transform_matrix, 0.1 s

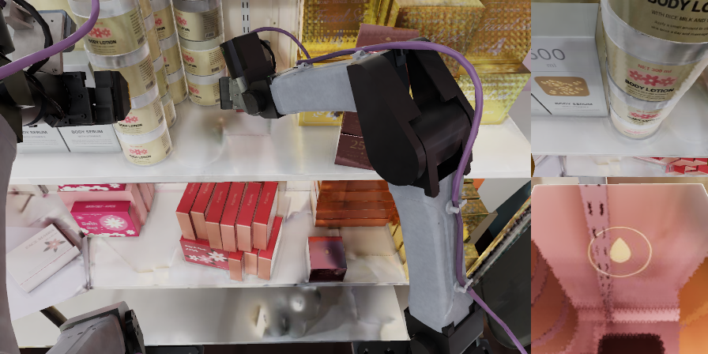R 512 29 41, 86 0 -51, 1 -100 2, 92. L 273 269 199, 82 1 -58, 2 -100 2, 93. Camera -152 23 498, 67 -1 -74, -2 -100 0
right matrix: 0.511 0.011 0.860 0.512 0.019 -1.000 0.002 0.029 0.860 0.015 -0.511 0.041; gripper: 0.092
left matrix: 0.575 0.022 0.818 0.273 0.030 -1.000 0.007 0.269 0.817 0.020 -0.576 0.199; gripper: 0.093

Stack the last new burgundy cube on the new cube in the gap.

right matrix: 0.525 0.031 0.851 0.504 0.022 -0.999 0.022 0.027 0.851 0.007 -0.525 0.052; gripper: 0.093
left matrix: 0.575 0.022 0.818 0.273 0.029 -1.000 0.006 0.269 0.818 0.020 -0.575 0.199
